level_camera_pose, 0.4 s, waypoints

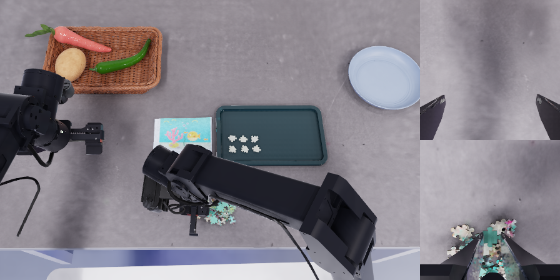R -15 816 228, 4 99 11, 5 -11 99, 16. L -275 709 308, 0 97 24, 100 0 2, 87. Camera 848, 1 91 41, 100 -1 0
R496704307504599511505489599016 L431677327500597524600500502087

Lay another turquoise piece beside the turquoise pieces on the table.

R522703317503600503522496597015 L431677327499597524600500502088
